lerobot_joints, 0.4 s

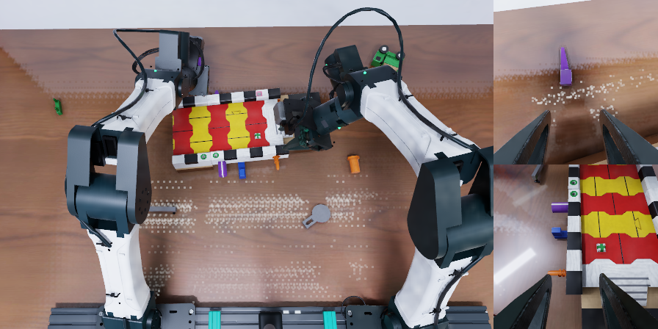R joints 15 117 90 -54 -45 -79, 372 -37 113, -7 70 -71, 99 10 1, 46. L joints -9 129 94 -17 2 1, 566 178 66, 63 -10 -77, -15 -99 0, 49. Camera 54 30 794, 35 2 -93, 0 -100 -2
{"right_j1.pos": 15.1, "right_j2.pos": 117.3, "right_j3.pos": 89.6, "right_j4.pos": -54.1, "right_j5.pos": -44.6, "right_j6.pos": -78.6, "right_grip.pos": 50, "left_j1.pos": -8.5, "left_j2.pos": 129.0, "left_j3.pos": 93.7, "left_j4.pos": -16.6, "left_j5.pos": 2.1, "left_j6.pos": 0.9, "left_grip.pos": 54}

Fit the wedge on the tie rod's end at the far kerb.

{"right_j1.pos": 15.1, "right_j2.pos": 117.3, "right_j3.pos": 89.6, "right_j4.pos": -54.1, "right_j5.pos": -44.6, "right_j6.pos": -78.6, "right_grip.pos": 50, "left_j1.pos": -7.4, "left_j2.pos": 132.3, "left_j3.pos": 96.2, "left_j4.pos": -14.3, "left_j5.pos": 2.9, "left_j6.pos": 2.2, "left_grip.pos": 53}
